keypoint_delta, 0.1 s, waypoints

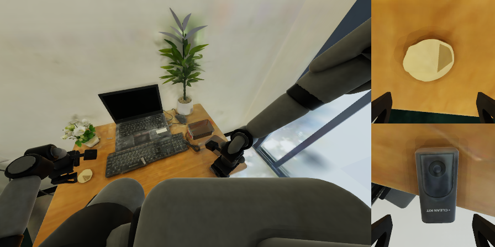R 168 504 198, -1 100 0, 78 1 62, 74. L -495 508 185, -13 99 -7, 48 0 -88, 79. Base. Camera 577, 0 72 70, 100 0 0

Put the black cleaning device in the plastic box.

R500499501496500496503501502 L501499501502499495498500503 B500500500
